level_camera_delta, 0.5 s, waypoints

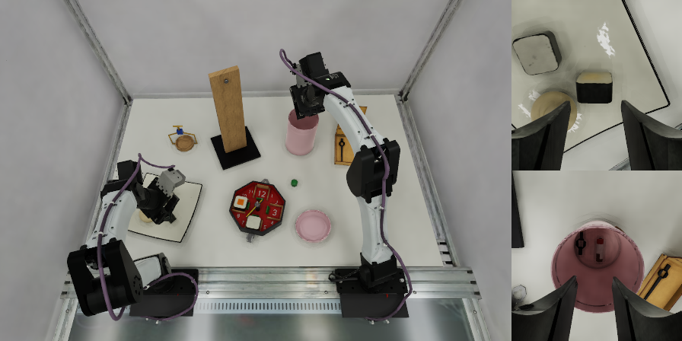R 134 790 659, -18 83 52, 94 0 33, 34. L -320 896 365, 30 91 28, 71 -2 -70, 53. Camera 970, -3 87 49, 100 3 0

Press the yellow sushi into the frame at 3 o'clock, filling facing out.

R500503500499500500501 L503516504503501498501
